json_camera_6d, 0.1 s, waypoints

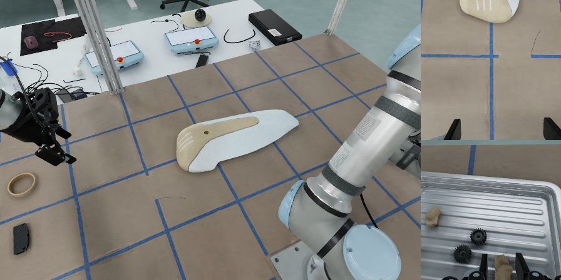R 758 -5 1019, 60 24 76, 42 72 -56, 34. L -375 24 729, 35 44 83, 42 72 -56, 89. Camera 828, 0 -62 -79
{"right": {"position": [0.758, -0.005, 1.019], "rotation": [0.680, -0.654, -0.333, 0.417, 0.717, -0.558], "gripper": 0.034}, "left": {"position": [-0.375, 0.024, 0.729], "rotation": [0.839, -0.540, -0.062, 0.420, 0.716, -0.558], "gripper": 0.089}}

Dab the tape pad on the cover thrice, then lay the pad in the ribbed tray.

{"right": {"position": [0.758, -0.014, 1.008], "rotation": [0.681, -0.652, -0.332, 0.417, 0.719, -0.556], "gripper": 0.034}, "left": {"position": [-0.374, 0.025, 0.730], "rotation": [0.834, -0.548, -0.070, 0.421, 0.713, -0.562], "gripper": 0.089}}
